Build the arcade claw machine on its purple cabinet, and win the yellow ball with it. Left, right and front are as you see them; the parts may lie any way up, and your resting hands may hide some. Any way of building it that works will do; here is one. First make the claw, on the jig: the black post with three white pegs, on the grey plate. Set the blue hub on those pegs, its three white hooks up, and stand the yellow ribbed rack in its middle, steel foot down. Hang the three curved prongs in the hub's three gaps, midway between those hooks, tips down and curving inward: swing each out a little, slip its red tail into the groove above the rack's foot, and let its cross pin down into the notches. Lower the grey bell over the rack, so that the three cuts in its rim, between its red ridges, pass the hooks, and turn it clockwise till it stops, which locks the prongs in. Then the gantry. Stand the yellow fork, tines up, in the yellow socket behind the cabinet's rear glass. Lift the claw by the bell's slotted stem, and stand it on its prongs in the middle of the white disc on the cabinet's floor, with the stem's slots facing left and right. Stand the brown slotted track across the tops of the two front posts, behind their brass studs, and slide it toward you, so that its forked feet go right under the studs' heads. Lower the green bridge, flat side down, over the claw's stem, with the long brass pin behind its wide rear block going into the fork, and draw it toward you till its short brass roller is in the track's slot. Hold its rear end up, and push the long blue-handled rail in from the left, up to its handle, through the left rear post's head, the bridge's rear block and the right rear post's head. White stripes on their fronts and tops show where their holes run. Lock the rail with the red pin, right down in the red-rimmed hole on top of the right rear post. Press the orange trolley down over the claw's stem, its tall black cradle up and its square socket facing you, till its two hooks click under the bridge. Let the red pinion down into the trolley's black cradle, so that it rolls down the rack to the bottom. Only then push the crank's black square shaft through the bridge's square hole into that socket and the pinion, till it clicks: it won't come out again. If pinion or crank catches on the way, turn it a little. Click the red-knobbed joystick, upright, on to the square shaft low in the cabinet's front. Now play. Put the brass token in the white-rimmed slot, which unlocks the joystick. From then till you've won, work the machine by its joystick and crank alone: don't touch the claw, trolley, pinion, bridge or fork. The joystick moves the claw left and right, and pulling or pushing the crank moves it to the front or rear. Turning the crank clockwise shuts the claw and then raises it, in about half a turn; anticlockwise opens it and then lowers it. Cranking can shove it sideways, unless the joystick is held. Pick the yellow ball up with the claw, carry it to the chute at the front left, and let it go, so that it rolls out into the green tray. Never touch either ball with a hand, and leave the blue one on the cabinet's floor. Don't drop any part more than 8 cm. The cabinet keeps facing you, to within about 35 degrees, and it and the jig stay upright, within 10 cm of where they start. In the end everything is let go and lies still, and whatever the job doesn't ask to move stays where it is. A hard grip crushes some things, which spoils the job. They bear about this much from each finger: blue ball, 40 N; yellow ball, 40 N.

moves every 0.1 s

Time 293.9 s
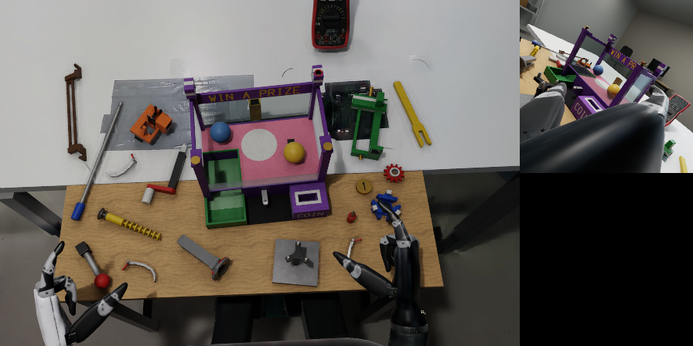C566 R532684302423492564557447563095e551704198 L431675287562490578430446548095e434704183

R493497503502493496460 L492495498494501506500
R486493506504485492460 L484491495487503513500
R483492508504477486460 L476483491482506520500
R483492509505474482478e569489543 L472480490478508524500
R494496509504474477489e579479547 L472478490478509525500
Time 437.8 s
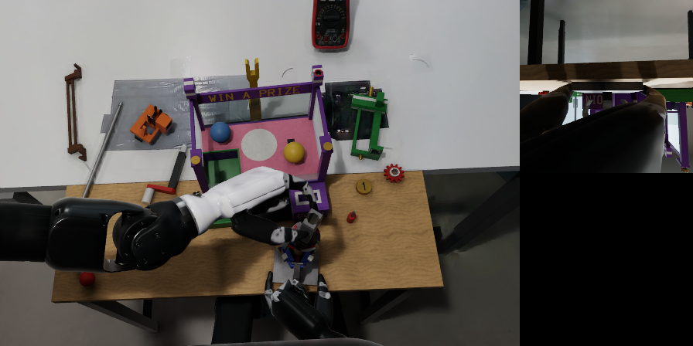C566 R508713290507550586400501508080e589688241 L510655297579552467547484587025e408614281

L490540504497497508490
L490536503496497507490
L496520500499499503490
L499514499e505502502
L499511499e505500502
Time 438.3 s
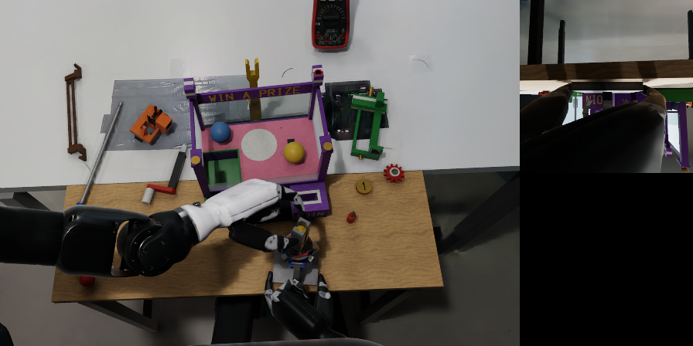C566 R508713290507550586400501508080e589688241 L507668298576557468545490589026e409619282

L499510499
L500509500
L500508500
L500505500
L500502500
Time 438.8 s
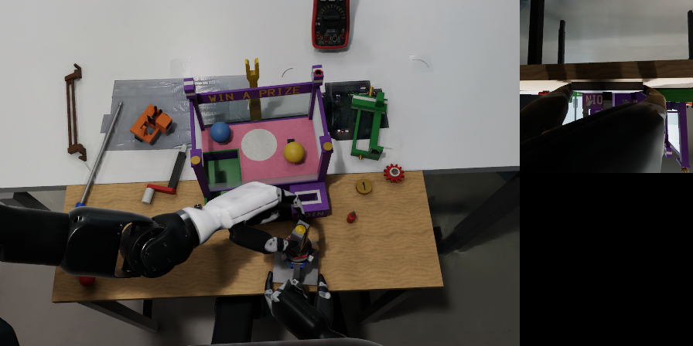C566 R508713290507550586400501508080e589688241 L507671298575557468545491589026e410620283

hold
hold
L500502498500502500490
L501504497501503500490
L500507497501503500490
L500508498
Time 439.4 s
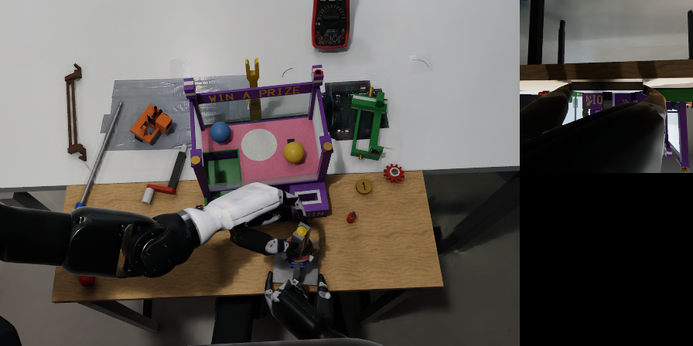C566 R508713290507550586400501508080e589688241 L507672298575557467547488587026e410622283

L499509499
L500508499
L500509499
L499510500
L499508500
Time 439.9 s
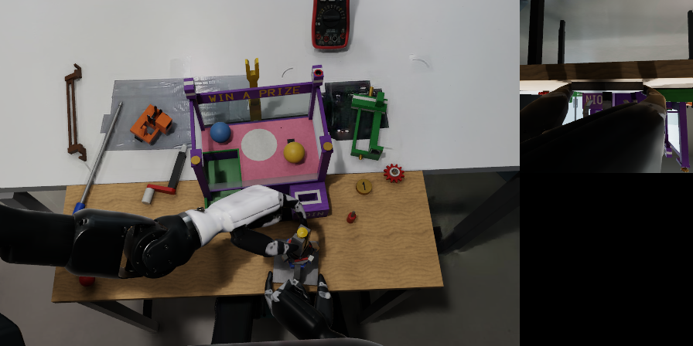C566 R508713290507550586400501508080e589688241 L508674297575557466548488587026e410624283

L500500500500500500490
hold
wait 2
L500503500500501500490
L499505499500502500490
L500504500500506500490
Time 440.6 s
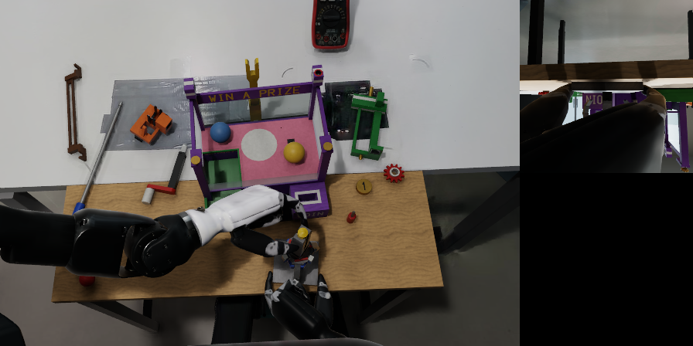C566 R508713290507550586400501508080e589688241 L508674297575556464550487585026e410624283

L500503501499509501490
L500501502499510501490
L499501501500511501490
L499501500501512500490
L500501500500511500490e499512500
